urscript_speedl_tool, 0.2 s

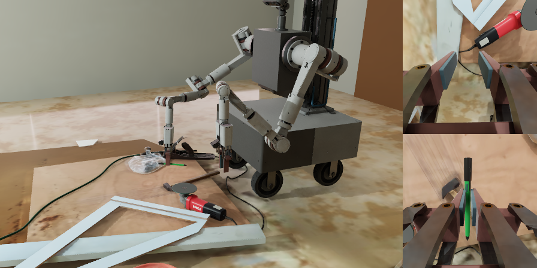R -175 816 1804, -5 99 -12, 6 13 99, 8. L 92 651 1391, 2 100 1, -33 0 94, 33. Camera 937, 0 34 94, 100 0 0

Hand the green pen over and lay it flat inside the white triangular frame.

speedl(in_tool([0.021, -0.066, -0.107, 0.15, 0.04, 0.75]), a=5) # right
rq_move(243) # right
speedl(in_tool([0.000, 0.000, 0.000, 0.00, 0.00, 0.00]), a=5) # left
rq_move(144) # left
